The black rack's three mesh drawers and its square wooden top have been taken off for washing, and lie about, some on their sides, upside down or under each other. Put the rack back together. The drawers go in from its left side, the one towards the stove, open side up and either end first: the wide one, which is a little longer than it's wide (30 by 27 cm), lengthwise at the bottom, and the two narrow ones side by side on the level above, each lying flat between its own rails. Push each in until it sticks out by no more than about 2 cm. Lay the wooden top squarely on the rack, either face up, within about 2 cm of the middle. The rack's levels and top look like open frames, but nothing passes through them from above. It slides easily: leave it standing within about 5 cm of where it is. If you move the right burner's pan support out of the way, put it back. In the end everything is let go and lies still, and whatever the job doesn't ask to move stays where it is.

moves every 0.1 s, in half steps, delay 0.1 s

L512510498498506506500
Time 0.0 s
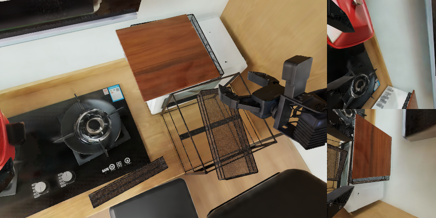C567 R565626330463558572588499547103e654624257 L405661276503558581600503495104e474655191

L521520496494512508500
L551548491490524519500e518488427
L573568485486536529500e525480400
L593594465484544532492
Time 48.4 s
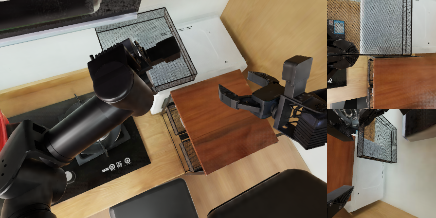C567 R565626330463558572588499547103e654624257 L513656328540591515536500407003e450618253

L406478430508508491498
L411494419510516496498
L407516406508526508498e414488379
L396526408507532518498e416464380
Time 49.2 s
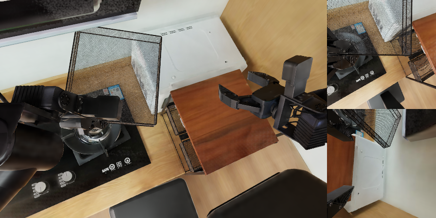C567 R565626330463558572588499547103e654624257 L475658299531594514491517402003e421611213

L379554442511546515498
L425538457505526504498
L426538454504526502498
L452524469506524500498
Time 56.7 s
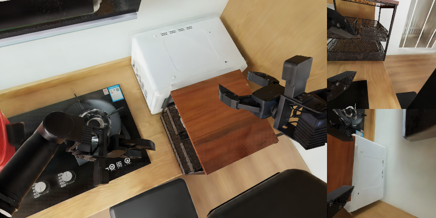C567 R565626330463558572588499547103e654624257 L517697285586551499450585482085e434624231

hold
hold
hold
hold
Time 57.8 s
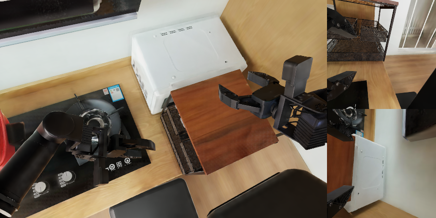C567 R565626330463558572588499547103e654624257 L517696285586551499450585482085e434624231

done
